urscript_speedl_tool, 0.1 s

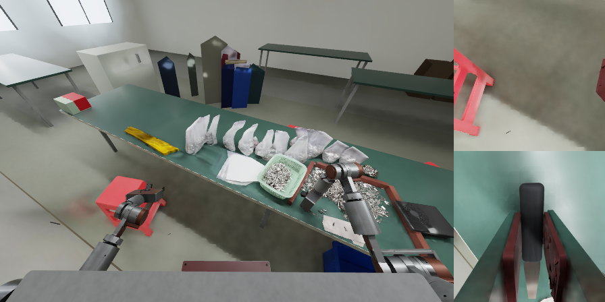R 422 774 378, 1 100 0, 77 0 64, 12. L -423 803 499, -1 67 74, 100 -1 2, 84. Base. Camera 816, 0 69 72, 100 0 0

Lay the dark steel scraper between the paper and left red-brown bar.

speedl(in_tool([-0.008, 0.014, 0.093, -0.01, 0.00, 0.06]), a=5) # right
rq_move(255) # right
speedl(in_tool([0.000, 0.000, 0.000, 0.00, 0.00, 0.00]), a=5) # left
rq_move(0) # left
set_base([0.000, 0.000, 0.00])
